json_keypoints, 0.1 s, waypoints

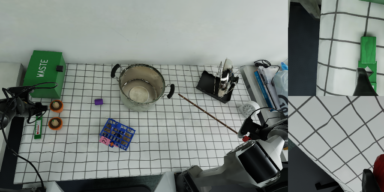R 132 -595 135, 6 -15 -99, 75 -64 14, 30. L 339 331 71, 33 3 -94, 8 -100 0, 40. Camera -1 12 864, 44 -19 -88, -10 -98 16
{"right": {"points": [125.6, -577.0, 253.5, 113.6, -578.8, 131.6, 151.1, -610.7, 138.5]}, "left": {"points": [298.7, 327.7, 183.6, 341.2, 301.1, 70.5, 336.5, 361.3, 70.7]}}

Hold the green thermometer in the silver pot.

{"right": {"points": [136.2, -576.6, 251.4, 135.0, -587.6, 131.5, 150.1, -600.4, 134.2]}, "left": {"points": [308.5, 328.3, 162.9, 351.0, 301.9, 49.8, 346.4, 362.0, 50.1]}}
